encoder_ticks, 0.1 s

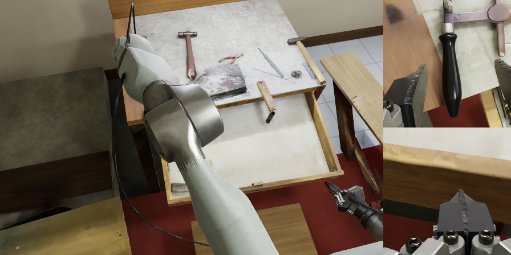R joints -109 70 31 117 14 -5 -3, 347 -212 -109, 86 19 -47, 21 -98 0, 0. L joints -51 -75 146 -45 -135 41 32, 724 345 81, 27 -4 -96, -29 -96 -4, 45. Camera 49 345 926, 52 -12 -85, -22 -98 0
813,2840,2396,3380,2207,1992,2009,0,1467,1198,3712,1539,517,2519,2416,45

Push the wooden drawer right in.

825,2840,2391,3364,2207,1998,2008,0,1497,1160,3799,1587,470,2521,2466,44
